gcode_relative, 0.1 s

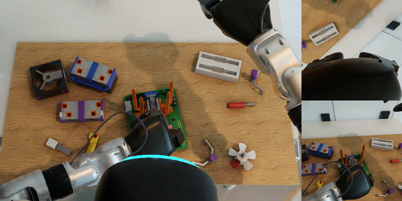R 423 -87 251, 39 25 -89, 46 78 42, 27, tips -30 66 135, -29 100 127, -56 40 57. L 253 10 58, 51 -6 -86, 19 -97 18, 12, tips -1 74 129, 3 92 132, 43 42 57. Camera 0 0 859, 38 4 -92, 9 -100 -1

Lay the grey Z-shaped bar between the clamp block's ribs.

T1 G91 G1 X0.0 Y0.0 Z0.0 A0.0 B0.0 C0.0 S33.2
T2 G91 G1 X1.9 Y0.8 Z0.0 A0.0 B0.0 C0.0 S0.0
